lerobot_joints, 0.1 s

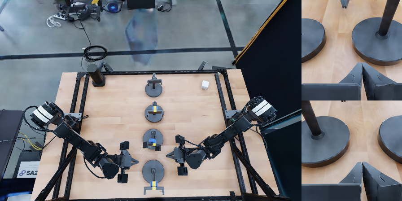R joints 37 106 40 25 29 22, -169 -72 41, 1 82 -57, 100 -2 -1, 0. L joints -41 104 41 22 -32 -25, -197 92 46, -1 -82 -57, -100 1 0, 0. Camera -261 18 923, 42 0 -91, -2 -100 0
{"right_j1.pos": 36.7, "right_j2.pos": 105.5, "right_j3.pos": 40.4, "right_j4.pos": 24.9, "right_j5.pos": 28.7, "right_j6.pos": 22.2, "right_grip.pos": 0, "left_j1.pos": -40.7, "left_j2.pos": 103.6, "left_j3.pos": 40.8, "left_j4.pos": 21.6, "left_j5.pos": -32.5, "left_j6.pos": -25.0, "left_grip.pos": 0}

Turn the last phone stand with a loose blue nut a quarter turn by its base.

{"right_j1.pos": 34.6, "right_j2.pos": 104.7, "right_j3.pos": 38.3, "right_j4.pos": 27.0, "right_j5.pos": 26.1, "right_j6.pos": 19.9, "right_grip.pos": 1, "left_j1.pos": -35.3, "left_j2.pos": 100.0, "left_j3.pos": 34.7, "left_j4.pos": 26.2, "left_j5.pos": -28.2, "left_j6.pos": -20.7, "left_grip.pos": 0}
